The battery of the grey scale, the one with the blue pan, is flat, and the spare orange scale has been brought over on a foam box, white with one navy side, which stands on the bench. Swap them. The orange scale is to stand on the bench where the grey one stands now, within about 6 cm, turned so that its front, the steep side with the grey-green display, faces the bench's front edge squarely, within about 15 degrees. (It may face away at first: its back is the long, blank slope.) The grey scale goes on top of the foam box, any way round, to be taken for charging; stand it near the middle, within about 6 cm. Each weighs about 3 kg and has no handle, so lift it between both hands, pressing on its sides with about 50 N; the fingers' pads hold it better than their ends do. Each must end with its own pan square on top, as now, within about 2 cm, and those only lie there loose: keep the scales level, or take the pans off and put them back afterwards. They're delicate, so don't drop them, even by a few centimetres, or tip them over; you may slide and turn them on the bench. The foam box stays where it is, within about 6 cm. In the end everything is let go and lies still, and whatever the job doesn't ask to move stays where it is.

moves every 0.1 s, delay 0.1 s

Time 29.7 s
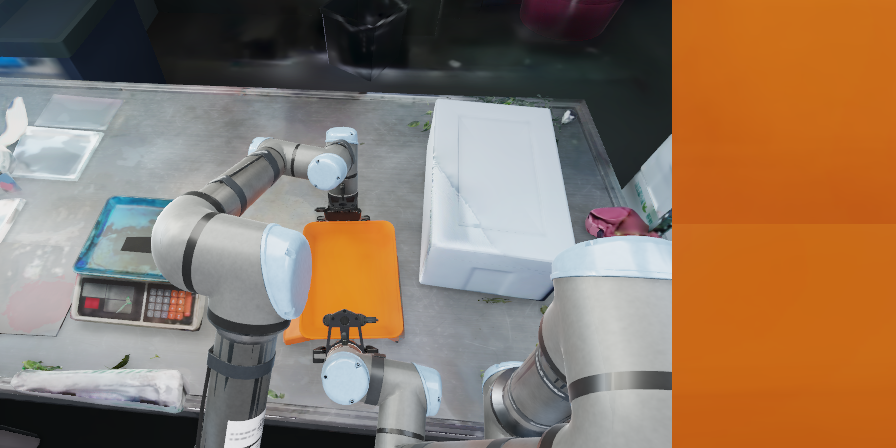C556 R499737324501590543600500499053 L498736390500588453400500501052

R500496497 L500498503
R500495495 L500497505
R499495492 L500495509
R499495488 L500495513
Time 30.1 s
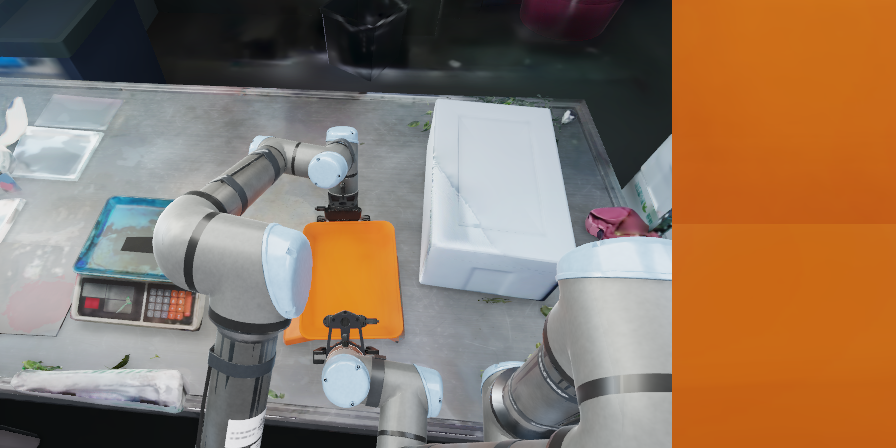C556 R499736323501590544600500498053 L498736391499588452400500502052

R500489487 L500489515
R500483486 L500484516
R500471483 L500472520
R500461480 L500462523
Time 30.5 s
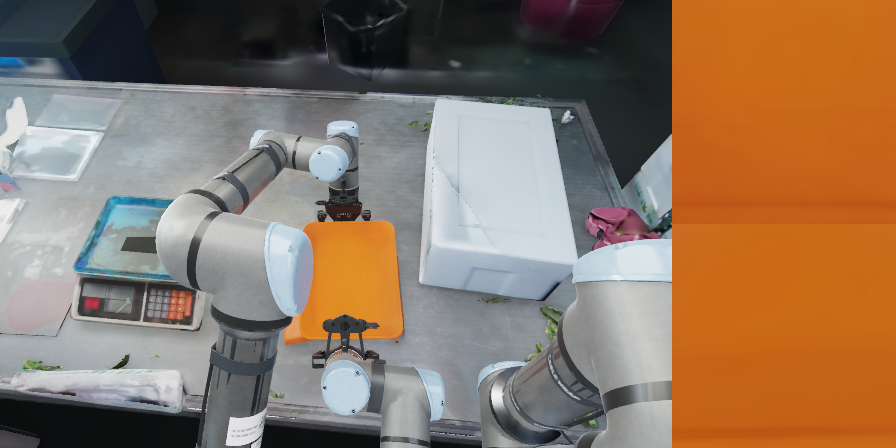C556 R499733320501590544600500498053 L499733394499588452400500502052

R498452477500499500500 L498454527501499500500
R497446475501498500500 L495449529500497500500
R492443478501493500500 L481449528500492500500
R487441481501488500500 L467450526500488500500
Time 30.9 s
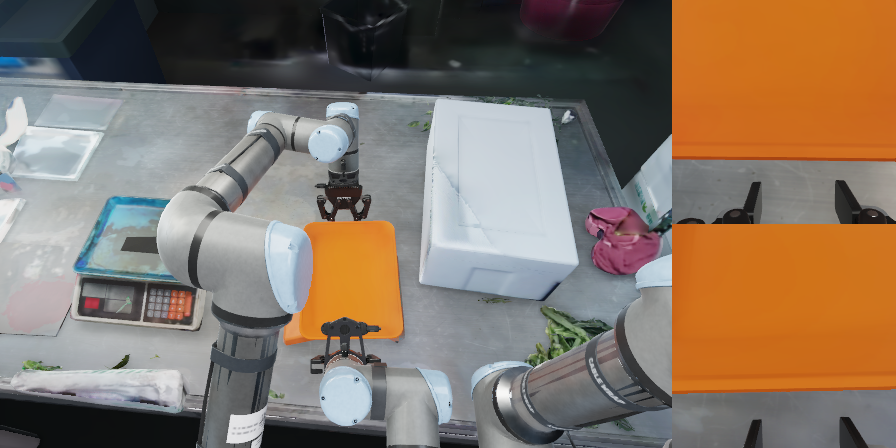C556 R498720314500590544600500501053 L498720401500588452400500499052

R480443489501483500500 L447454521500483500500
R474445495501480500500 L430457517500479500500
R469451504501478500500 L415462511500477500500
R466457511502477500500 L405469504499476500500
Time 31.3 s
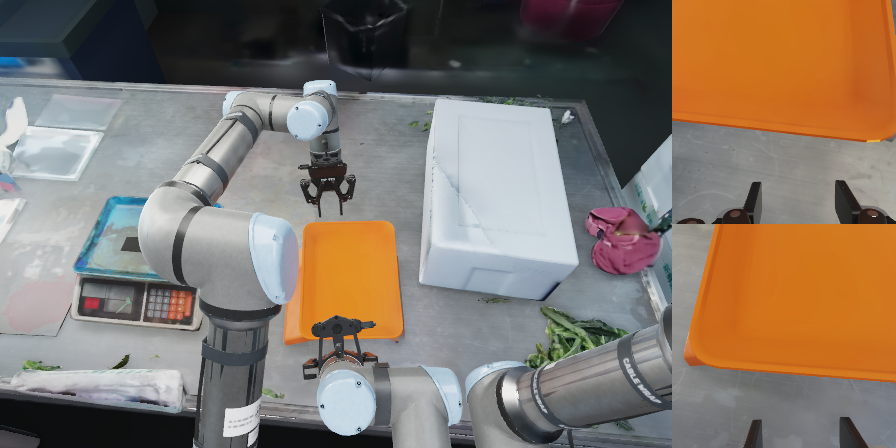C556 R494708312494589544599500514053 L485711405507588453401500486052

R464465518502477500500 L399475499499476499500
R463471524502477500500 L396479496499476499500
R462478529501477500500 L394483493500476499500
R462483533501478500500 L393485491500477499500
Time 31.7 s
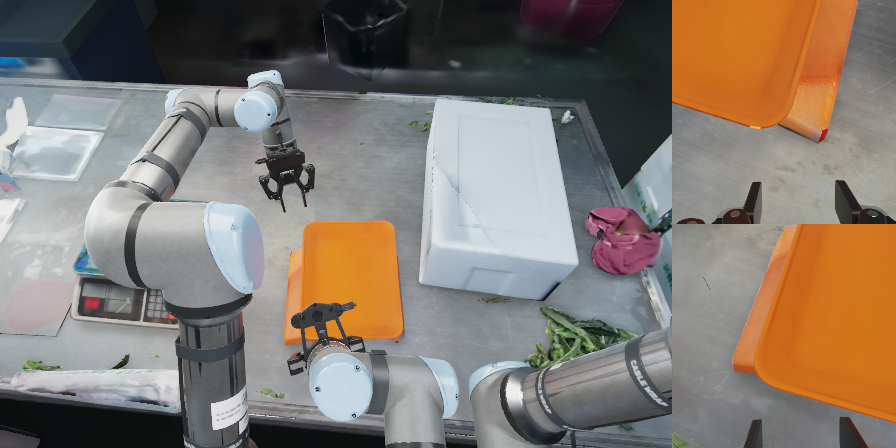C556 R484700317484589543594500535053 L458705405517587455406500465052

R462488536501478500500 L392487490500477500500
R462492539501478501500 L392488489500477500500
R463496541501478501505 L392489489500477500505
R463499543501478501505 L392489488500478500505
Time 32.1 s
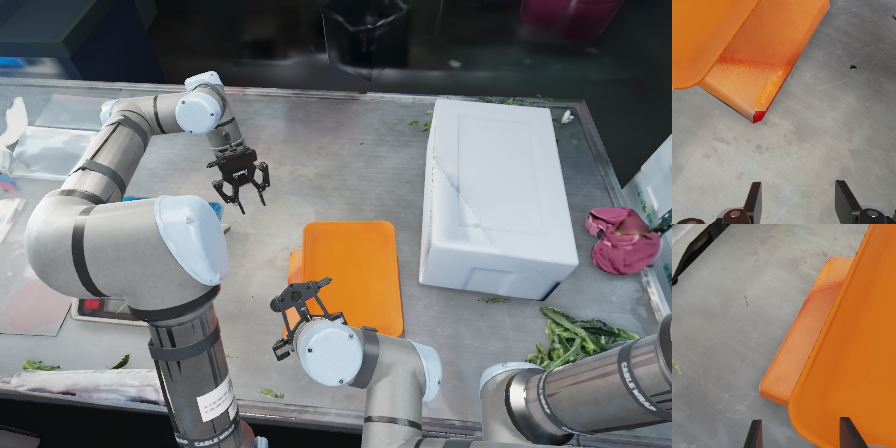C556 R476698324477589541587500550053 L436703402525587458414500450052

R464502545501478501506 L392489488500478499506
R464505546502478501506 L391489488499478499506
R465507547502477501500 L391489488499477499500
R465509547502477501500 L391489488499477499500
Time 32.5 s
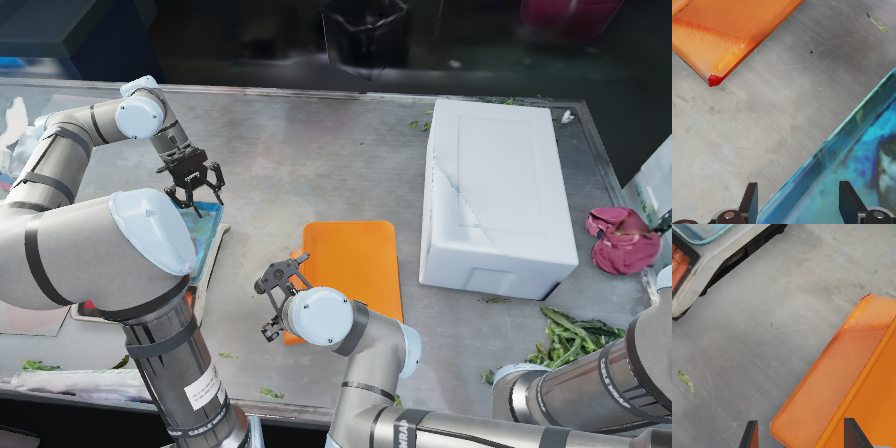C556 R467698334469588536576500565058 L410700399532587463424500435058

R465512547501477501500 L390490488500477499500
R466513547501477501500 L390491489500477499500
R466515548501477501500 L389493490500477500500
R466517548501477501500 L389496489500476500500
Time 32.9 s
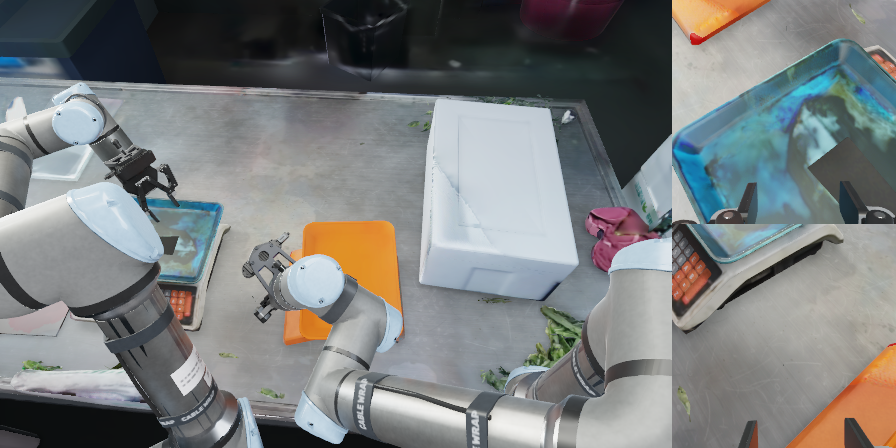C556 R459701345462587531562500578058 L384698396540587469438500421058

R467518548501476501500 L390502488499476500500
R467520548501476501500 L390506488500476499500
R467521548501476501500 L391512487500476499500
R467522548501476501500 L391517487500476499500
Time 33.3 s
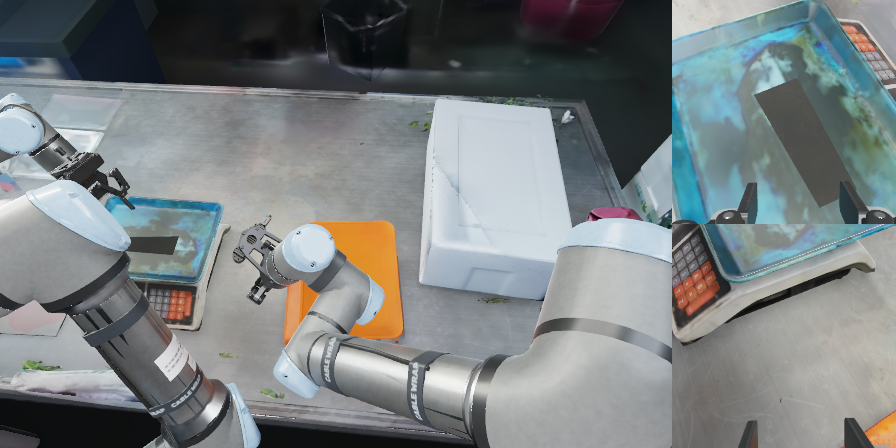C556 R450705356456587523546499589058 L358698394545586477455500411058

R467523548500476502500 L394526486500476499500
R467524548500476502500 L396533485499476499500
R470523544500477501500 L407539486499478499500
R473521541500479501500 L416542487500479500500
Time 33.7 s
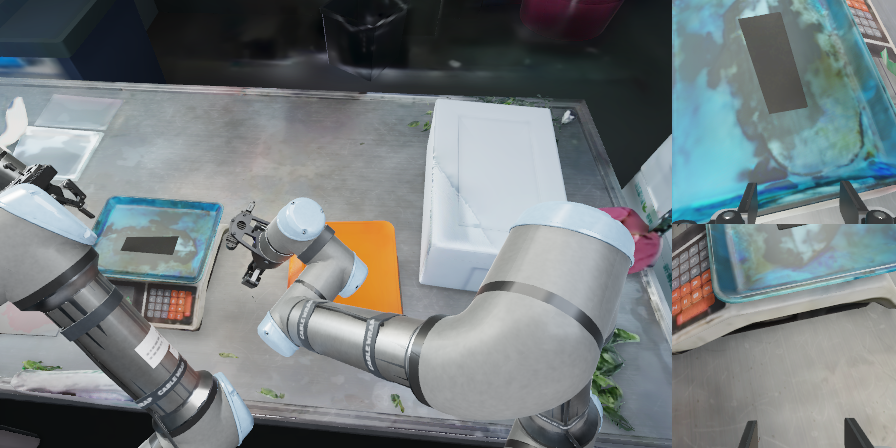C556 R442710366451586514527500596058 L333705390550586486473500404058

R478517533500483501500 L434538489500483500500
R483514527500487501500 L449533491500487500500
R489509518500491500500 L467523494500491500500
R494506512500495500500 L480515496500495500500
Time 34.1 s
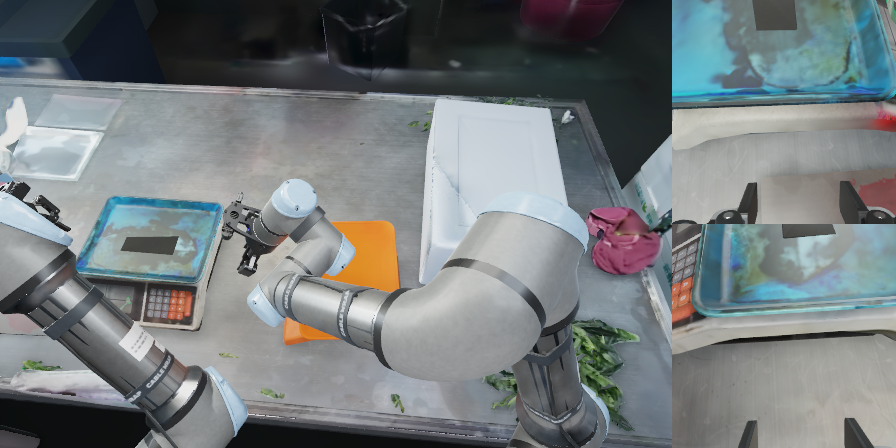C556 R436714374449586507513500599058 L318714387551586493486500401058

R497504507 L489508498500497500500
R499503504 L494504499
R500502503 L496502499
R500502502 L497501499
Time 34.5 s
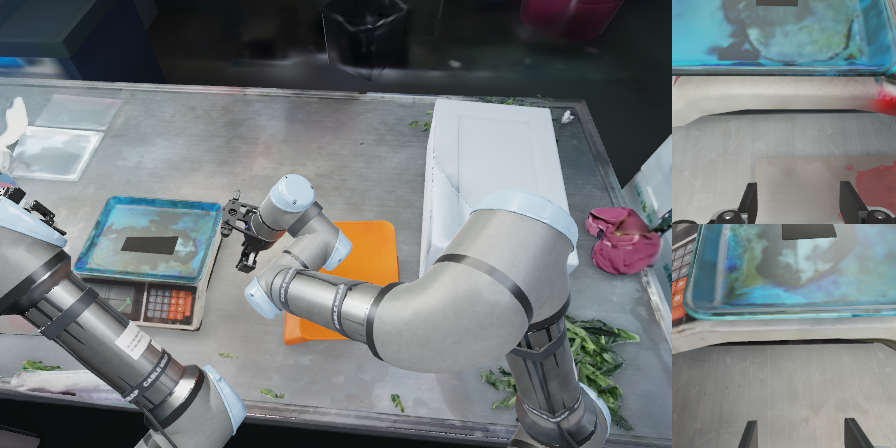C556 R436715375449586506511499599058 L316716387551586494488500401058

R501501502 L498500499
hold
hold
hold
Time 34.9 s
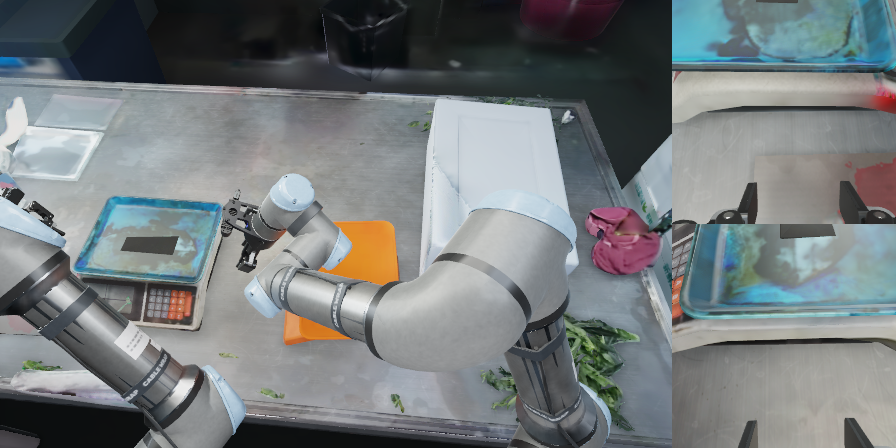C556 R436715375449586506511500599058 L315716387551586494489500401058

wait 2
R492509500 L507508499
R485518500 L514517498
R474531501 L524530497
R465541501 L533539497
R461546501 L537544496
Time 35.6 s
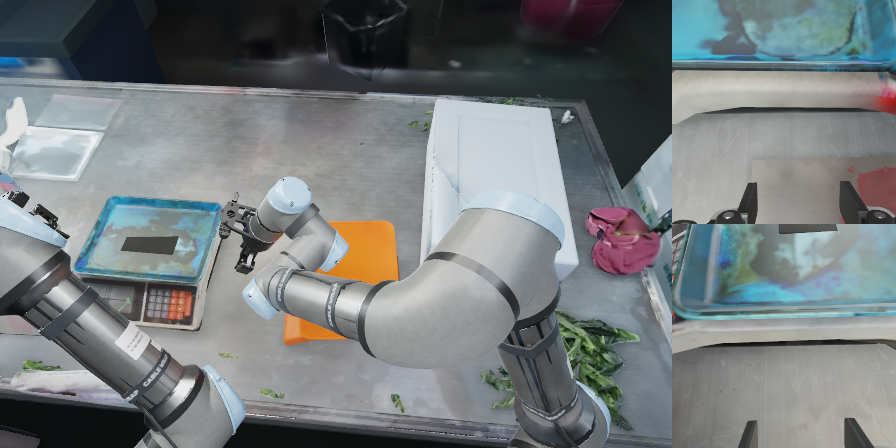C556 R432720376449586506511500599058 L318721386551586494489500401058

R459548501 L538546496
R465541501 L533540496
R470535500 L528533497
R478525500 L521524497
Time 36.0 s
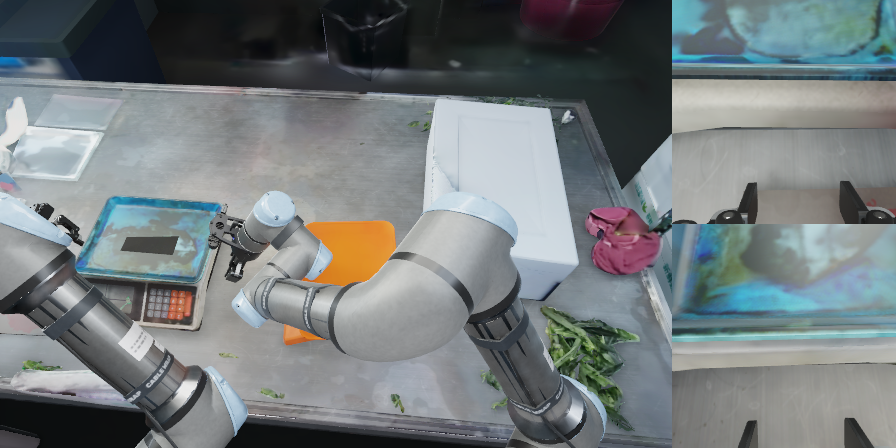C556 R423731376449586506511500599058 L327731385551586494489500401058

R484518500 L515516498
R490511500 L510510499
R494506500 L506505500
R496503499 L504502500
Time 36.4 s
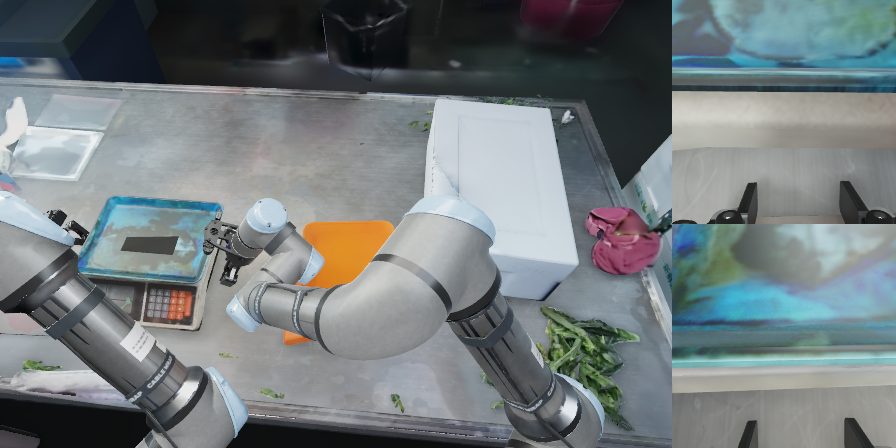C556 R420735376449586506511500599058 L330735385551586494489500401058

R497501499 L502501501
R498500499
hold
hold
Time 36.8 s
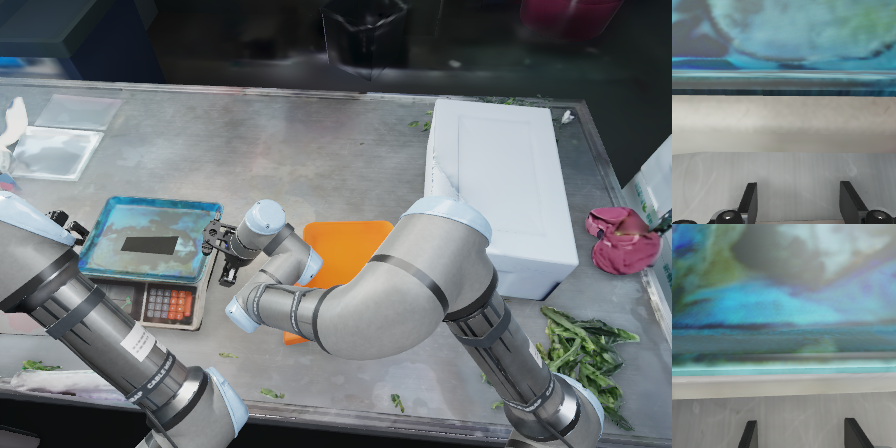C556 R419735376449586506511500599058 L330735385551586494489500401058

R500500500 L501501500
R500501500
hold
R500503500 L500502500
R500503500 L500503500
R500503500 L500503500
R500503500 L501504499
R499503501 L501504499
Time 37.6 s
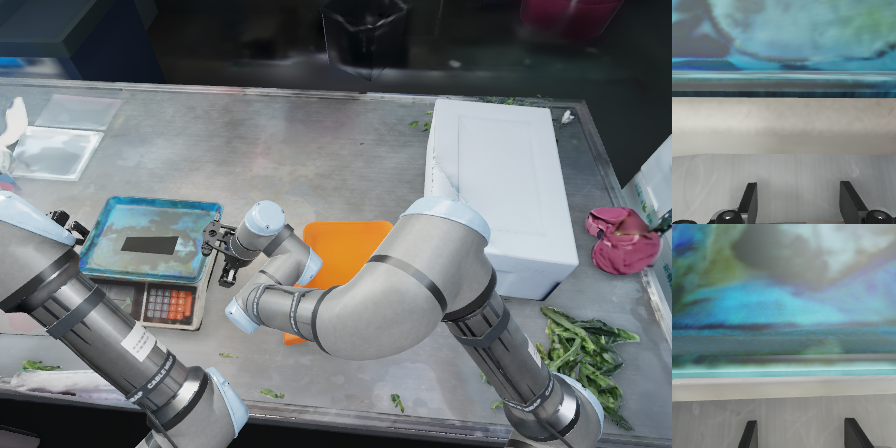C556 R419736376449586506511500599058 L331736385551586494489500401058

R499503501 L501504499
R499503501 L501504499
R499503500 L501504500
L501504500
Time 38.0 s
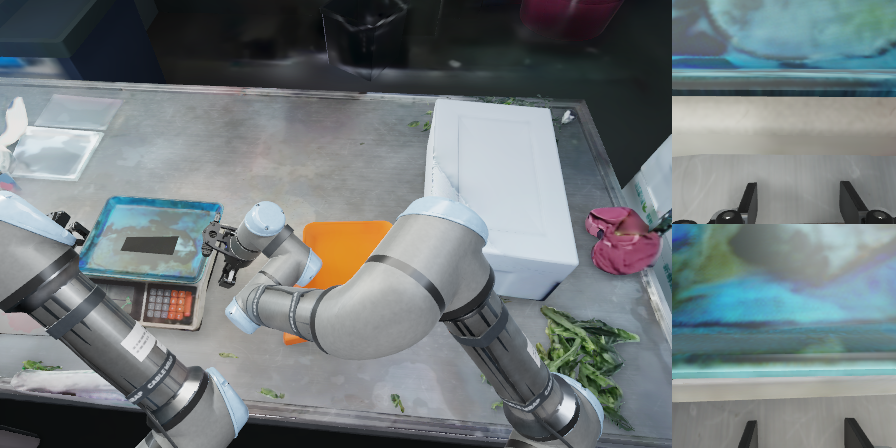C556 R419737376449586506511500599058 L331737385551586494489500401058

R500502500 L501504500
R500503500 L501504500
R500500500 L500500500
hold
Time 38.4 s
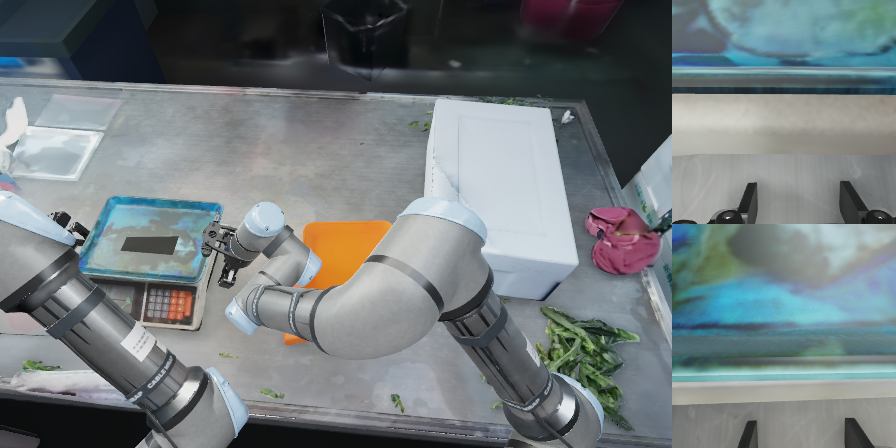C556 R418737376449586506511499599059 L331737385551586494489500401058

L500499500
L500498499
L500497499
L500497499
L499498500
L499498500
L499498500
R498500500 L501497500
R496499500499499500500 L505497499500499500500
R496499500 L505497500
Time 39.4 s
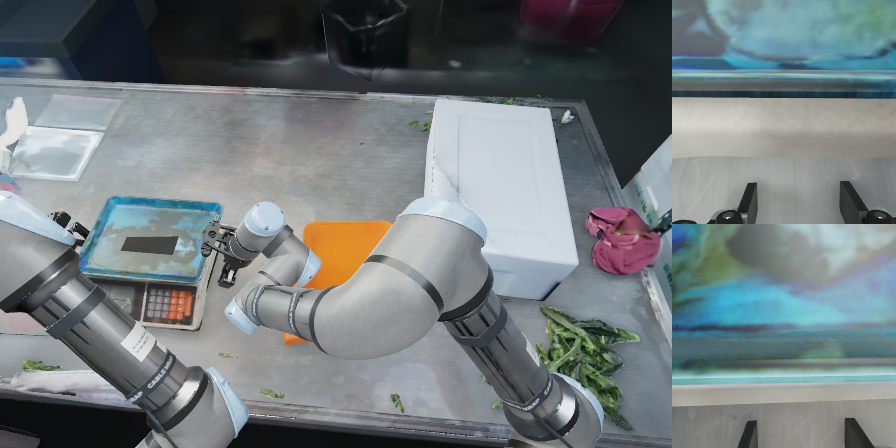C556 R418737376449586506511499599059 L331736385551586494489500401058

R497499500 L505498499
L504500500
L502500500
hold
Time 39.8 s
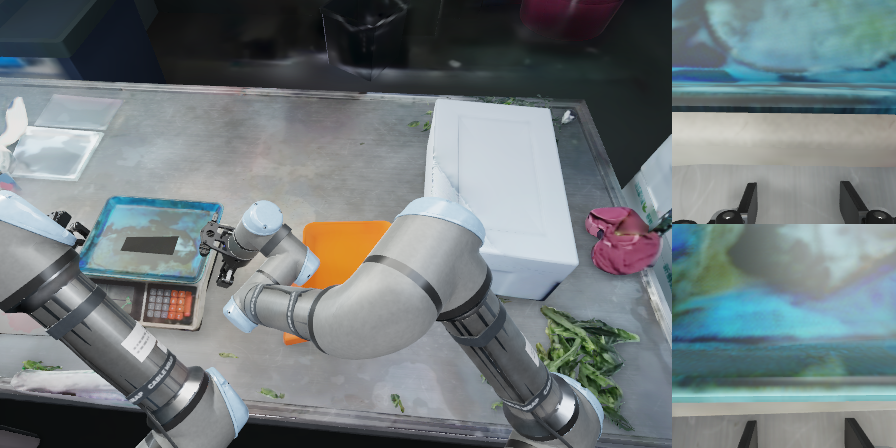C556 R417737376449586505510500599059 L332736384551586494490500401058

hold
R501501500 L502501500
L503502501
R499501500 L505502500
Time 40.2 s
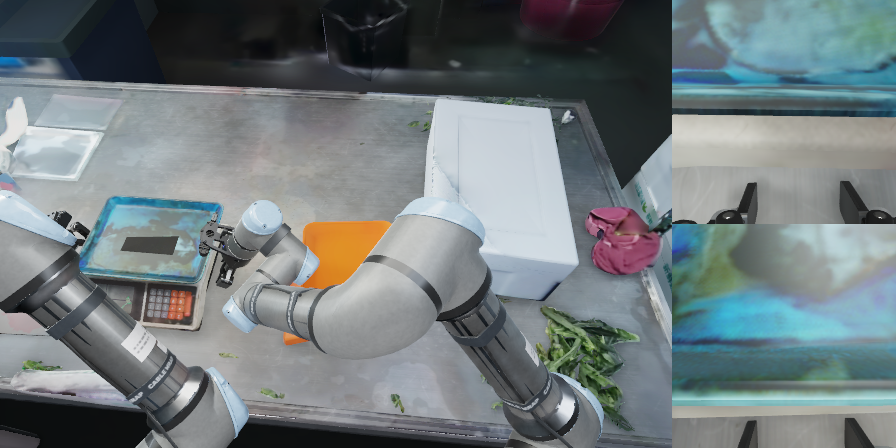C556 R417737376449586505510500599059 L332736385552585494490500401058

R497501500 L506502500
R496501500 L506502499
R495500500 L506501499
R494499500 L506501499
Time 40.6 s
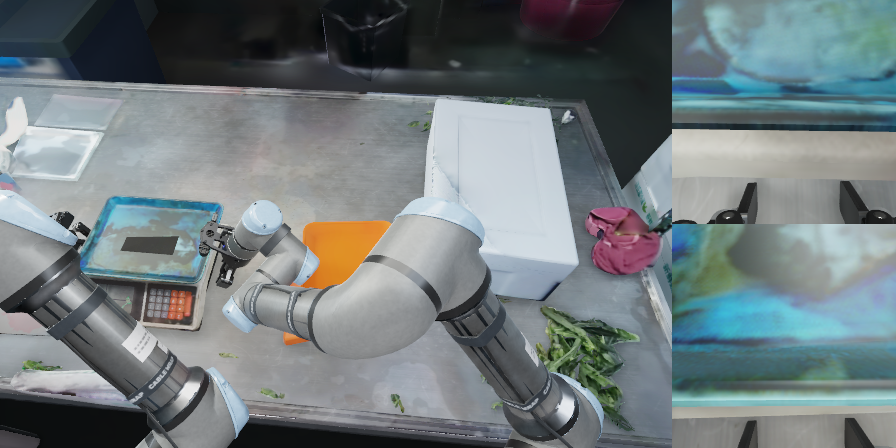C556 R417737376449586505510500599059 L333736385551586495490500401058

R494498499 L507501499
R494497500 L507500499
R493495500 L506499500
R493495499 L506498500
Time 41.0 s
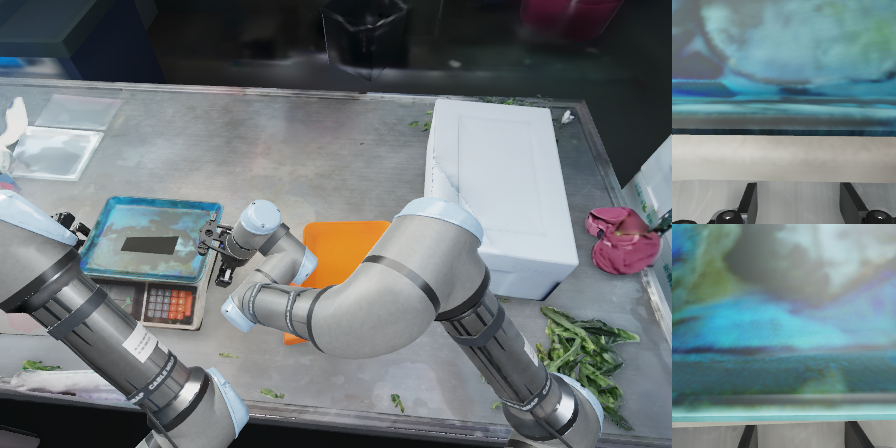C556 R417737377449586505511500599059 L334737384551586495490500400058

R492492499 L505496500
R492489499 L505494501
R492487499 L505492501
R493485499 L505491500
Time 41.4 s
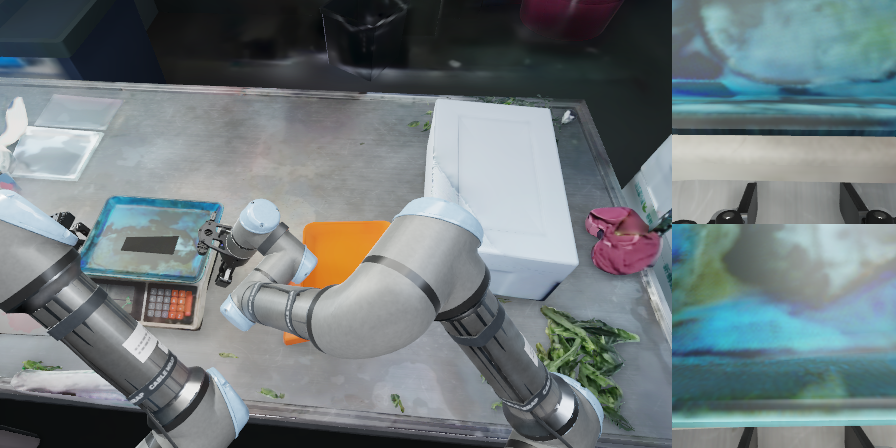C556 R417737377450587505511501599059 L334736384551586495490500400058

R493483499 L505490500
R493481499 L504490500
R492482500 L504492501
R492484500 L504494501
